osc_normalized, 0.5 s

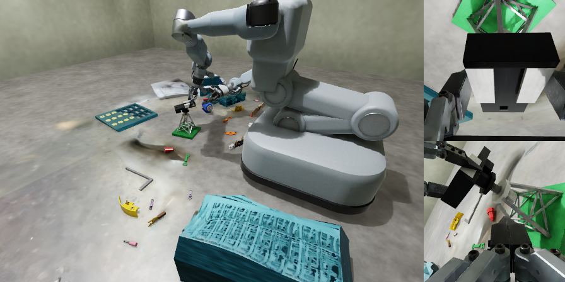R 457 -120 178, 38 88 -29, 45 -45 -77, 0. L 494 -2 204, 25 24 -94, -71 71 -1, 60. Camera -277 1069 770, 41 -73 -54, -87 -49 1

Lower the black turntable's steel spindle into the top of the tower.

[0.000, 0.000, 0.000, 0.000, 0.000, 0.000, 1.00, 0.000, -0.002, -0.091, 0.000, 0.000, 0.000, 0.62]
